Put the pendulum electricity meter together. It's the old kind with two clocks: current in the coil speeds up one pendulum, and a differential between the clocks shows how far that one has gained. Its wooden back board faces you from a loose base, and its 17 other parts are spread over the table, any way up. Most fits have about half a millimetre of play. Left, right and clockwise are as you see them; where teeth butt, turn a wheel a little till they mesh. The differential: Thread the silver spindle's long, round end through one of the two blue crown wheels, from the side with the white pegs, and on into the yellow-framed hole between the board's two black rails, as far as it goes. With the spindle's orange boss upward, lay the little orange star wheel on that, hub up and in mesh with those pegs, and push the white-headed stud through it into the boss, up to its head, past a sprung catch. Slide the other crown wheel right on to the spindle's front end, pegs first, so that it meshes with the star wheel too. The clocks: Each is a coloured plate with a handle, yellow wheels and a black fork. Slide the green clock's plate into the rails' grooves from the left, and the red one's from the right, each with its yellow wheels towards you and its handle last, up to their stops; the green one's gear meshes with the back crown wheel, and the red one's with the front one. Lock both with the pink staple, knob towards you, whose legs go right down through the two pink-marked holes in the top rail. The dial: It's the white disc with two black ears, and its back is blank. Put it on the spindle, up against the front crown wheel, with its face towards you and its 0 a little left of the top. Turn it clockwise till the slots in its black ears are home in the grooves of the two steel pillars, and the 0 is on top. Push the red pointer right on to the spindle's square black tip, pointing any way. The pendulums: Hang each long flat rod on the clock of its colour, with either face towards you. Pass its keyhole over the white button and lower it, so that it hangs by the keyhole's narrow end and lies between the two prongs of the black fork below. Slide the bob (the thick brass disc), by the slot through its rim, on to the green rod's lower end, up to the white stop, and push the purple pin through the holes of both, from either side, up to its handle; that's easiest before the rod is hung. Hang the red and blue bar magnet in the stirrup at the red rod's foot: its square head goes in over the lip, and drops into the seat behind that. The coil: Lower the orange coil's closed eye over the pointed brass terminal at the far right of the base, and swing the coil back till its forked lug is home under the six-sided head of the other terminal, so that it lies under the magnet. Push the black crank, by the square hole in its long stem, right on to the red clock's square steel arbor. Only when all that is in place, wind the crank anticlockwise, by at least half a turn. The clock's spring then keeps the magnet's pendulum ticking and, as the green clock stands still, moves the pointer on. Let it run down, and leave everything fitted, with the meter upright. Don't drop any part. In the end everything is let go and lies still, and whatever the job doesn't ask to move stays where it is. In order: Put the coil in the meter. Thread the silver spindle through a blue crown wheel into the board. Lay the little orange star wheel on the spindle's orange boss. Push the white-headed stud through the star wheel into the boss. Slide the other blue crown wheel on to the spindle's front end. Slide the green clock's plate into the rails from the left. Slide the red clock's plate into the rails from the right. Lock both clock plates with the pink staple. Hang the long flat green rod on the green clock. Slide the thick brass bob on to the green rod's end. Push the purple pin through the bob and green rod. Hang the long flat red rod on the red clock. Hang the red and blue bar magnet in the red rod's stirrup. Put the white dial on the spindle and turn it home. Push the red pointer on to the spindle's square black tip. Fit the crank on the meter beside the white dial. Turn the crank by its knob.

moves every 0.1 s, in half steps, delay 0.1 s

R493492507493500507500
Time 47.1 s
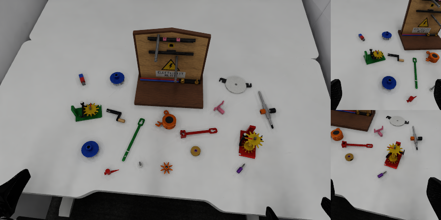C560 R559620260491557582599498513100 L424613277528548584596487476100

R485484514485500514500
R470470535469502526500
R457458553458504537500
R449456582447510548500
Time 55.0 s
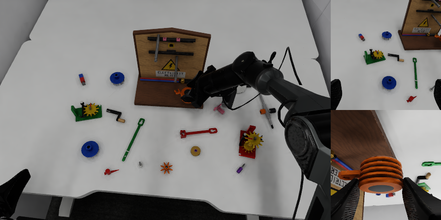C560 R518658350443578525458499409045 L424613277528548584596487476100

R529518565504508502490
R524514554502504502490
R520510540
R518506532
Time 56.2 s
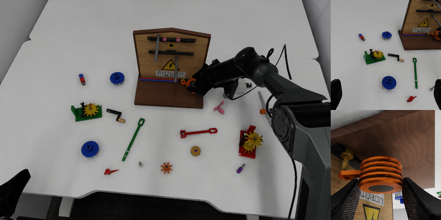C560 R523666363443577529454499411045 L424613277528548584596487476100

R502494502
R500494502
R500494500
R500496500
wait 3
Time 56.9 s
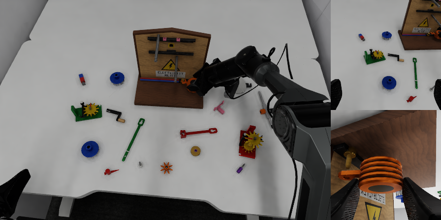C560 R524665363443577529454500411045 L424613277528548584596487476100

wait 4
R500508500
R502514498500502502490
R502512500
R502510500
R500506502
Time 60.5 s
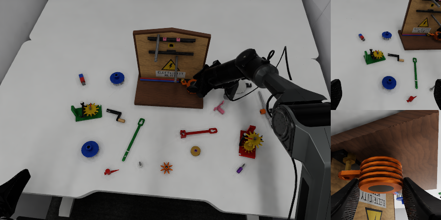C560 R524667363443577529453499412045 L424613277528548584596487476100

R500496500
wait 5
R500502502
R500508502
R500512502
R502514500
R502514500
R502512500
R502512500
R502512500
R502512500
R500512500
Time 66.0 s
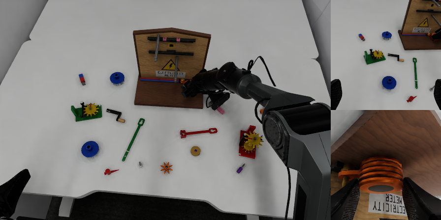C560 R521671366461578549423501436045 L424613277528548584596487476100

R500498504500506504490
R500498504500504504514
R500498504498504502514
R500498504498504502512
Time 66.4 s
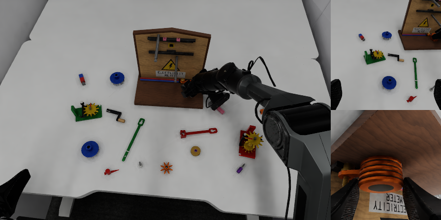C560 R521670366460577550420498440051 L424613277528548584596487476100

R500504496503486490500
R503508492504478485500
R503508492504478485500
R501506494503482488500
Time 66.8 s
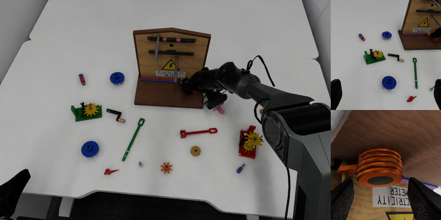C560 R520669367461576551417495444058 L424613277528548584596487476100

R501506494501488492500
R502506496500494496500
R502506496
R502504498
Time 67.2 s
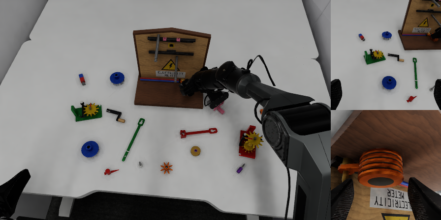C560 R520669367461577550421500439058 L424613277528548584596487476100

R500504498
R500504498
R500504498
R500504498
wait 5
R503496494 L497504510493506511500
R505488489500498500500 L496510519488510521500
R510480485 L494522537476524541500
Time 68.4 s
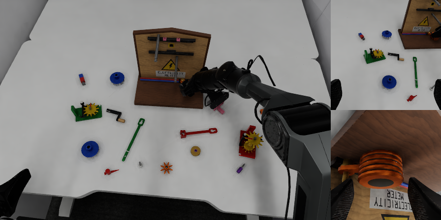C560 R521670366461577550421500438058 L424613278527550582596488475100

R512466483 L493530551470534558500
R521456476503492494500 L499538561467546568500
R525452469505484489500 L503540566470550572500
R541466465513462470500 L513544565472556571500
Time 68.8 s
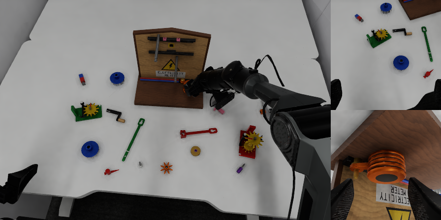C560 R525666364462578550421501439058 L423620285523572565590510457100

R552480464519442454500 L517546565474560571500
R563494465522428443500 L525550562477564569460
R565500467522422439500 L531554559479566567460
R565500465518418440465 L536558554479568567460
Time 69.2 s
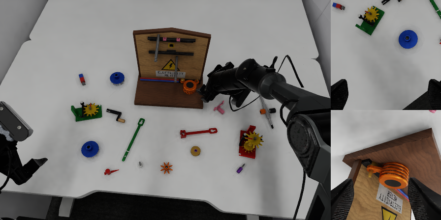C560 R535663359466581547444523420058 L426629294509589545561530427076

R565500465518418440465 L540560550479570565466
R566500463514416442479 L543564546481572562478
R566502461514416442500 L545568541480574560492
R568502458510414443500 L548576535480576560500
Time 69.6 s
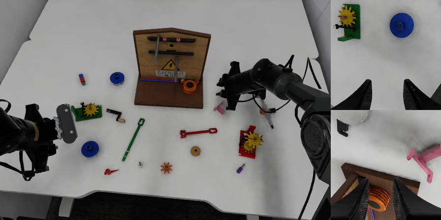C560 R547664354472587541493540409024 L432640302489595531516532407032

R568500458508414445500 L549576529480576558500
R570500456506412445500 L549580523480576556500
R571500454504412445500 L548582519482574554500
R571500452500410448500 L540574514485564546500
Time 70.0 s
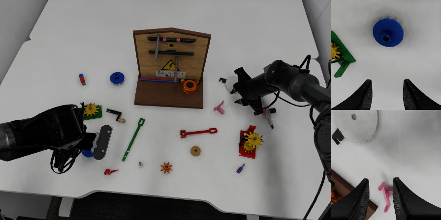C560 R559665348481592534545539420024 L439653306470591527468517407032

R571500450496410448500 L533566510486556538500
R573500448493410451500 L519550508491536525500
R575500448491410453500 L507540509494522515500
R575502446489410455500 L501524506499512506500
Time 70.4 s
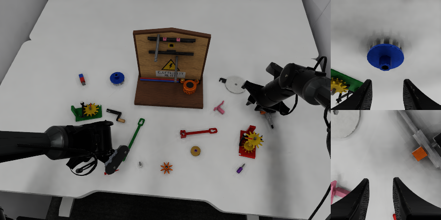C560 R572666341491596526585520451024 L443664307460587529442501419032

R573502446485410457500 L500512504500506504500
R561510453486420463500 L498504500
R552518462487432469500 L496504498
R530526479492456483500 L496502496
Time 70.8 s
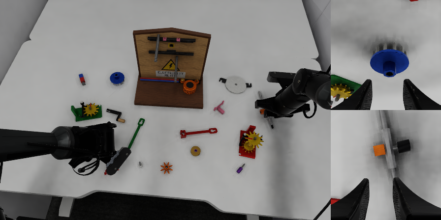C560 R584668333502598517600499494024 L444666308461587531439500421032

R513530493497476490500 L496502496
R502524502500490496500 L496502498
R498514502500494498500 L496502498
R496504502 L496502498
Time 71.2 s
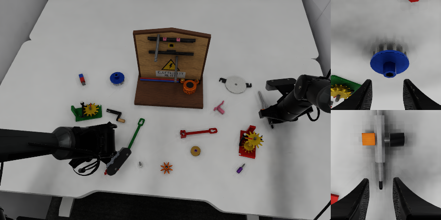C560 R587672331504599515600495507024 L444666308460586531439500421032

R496500502 L496500496
R496500504 L496500498
R496500502 L496500498
R496500502
R496500502
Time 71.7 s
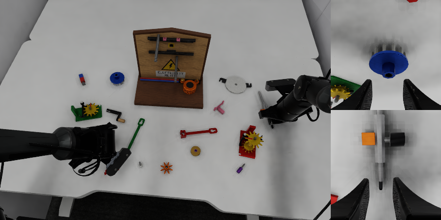C560 R587672331504599515600494508024 L444666308460586531439500421032

R496500502
hold
hold
R496510504
R497518508502498500500
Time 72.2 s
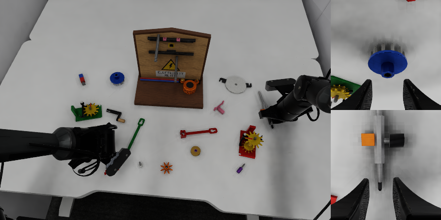C560 R587672331505599515599494508024 L444666308460586531439500421032

R497524510
R497520510504498500500
R497518506
R498518504
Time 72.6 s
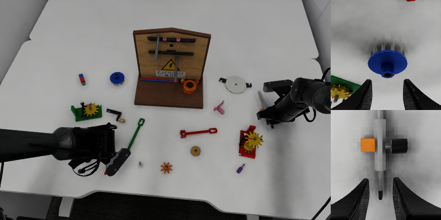C560 R587675332505599516599494509024 L444666308460586531439499421032

R500520504
R500520502
R500512500
R500506500
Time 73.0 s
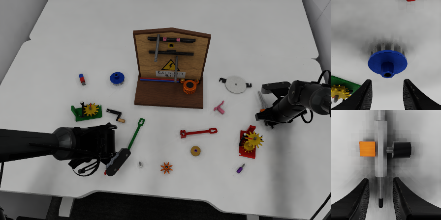C560 R587678333505598517599494509024 L444666308460586531439499421032

hold
hold
R500500498500502500476
R500500498500502500476
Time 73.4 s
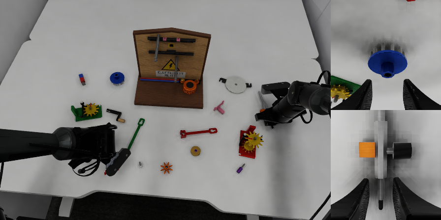C560 R587679333505598517599494509017 L444666308460586531439499421032

R500500500500502500490
R500500500500500500495
R500500500500500500495
R500500500500500500495
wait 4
L496510502498500498500
L494520505
L496524504
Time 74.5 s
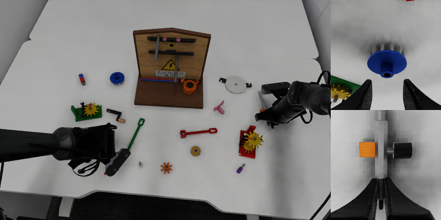C560 R587679333505598517599493510007 L443666308459586530439499421032

L501526506
L501524506
L501524506
L501522506
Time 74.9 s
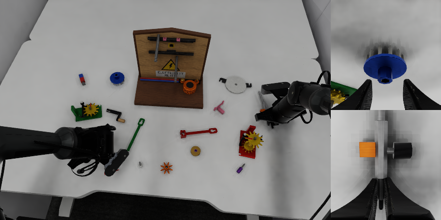C560 R587679333505598517599493510007 L442669308459586530439498421032

L501522508
L503518506
L504512504
L504508502
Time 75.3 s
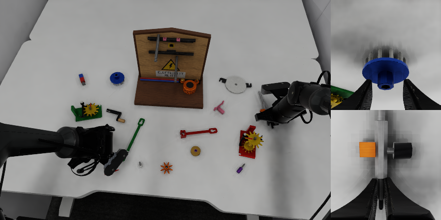C560 R587679333505598517599493510007 L441672309459586530439499421032

L504508502
L506508501
L506508501
L506506499
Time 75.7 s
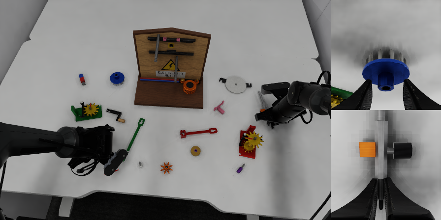C560 R587679333505598517599493510007 L441672309459586530439499421032

L504502500
hold
hold
hold
L500500500500500498468
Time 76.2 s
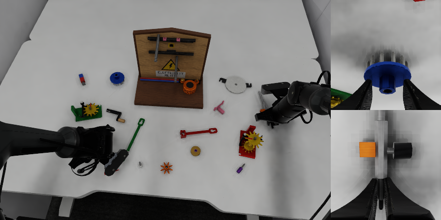C560 R587679333505598517599493510007 L442672310460587530438499421032

L500500500500500498468
L500500500500500498482
L500500500500500500484
L500500500500500500484
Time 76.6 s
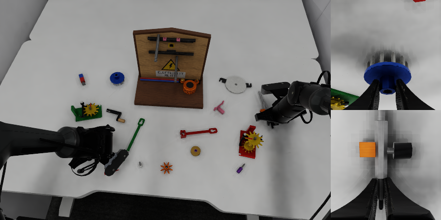C560 R587679333505598517599493510007 L442673310461587530438499421016

L500500500500500498484
hold
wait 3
R492484503502496500494 L500482500
R486468503502492500494 L502462502
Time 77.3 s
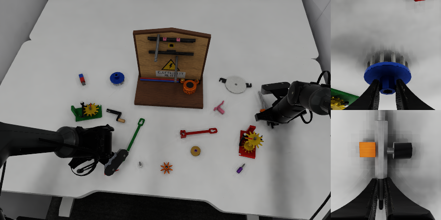C560 R587679333505598517599493510007 L442672310461587530438500421016

R459448512510476499494 L514438497498484484490
R434430521516462500494 L523418493495468468490
R402412527524444499494 L545406491492456449490
R382400527530434499494 L563400487491450435490
